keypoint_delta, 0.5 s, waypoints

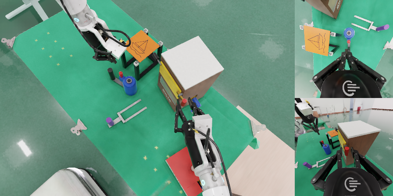R 128 645 221, -15 34 93, 99 0 16, 35. L -136 698 416, 19 98 0, -58 12 -81, 0. Camera 895, 0 94 34, 100 0 0

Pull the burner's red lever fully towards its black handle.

R500501501495499499504499501 L490509501497500498496500499
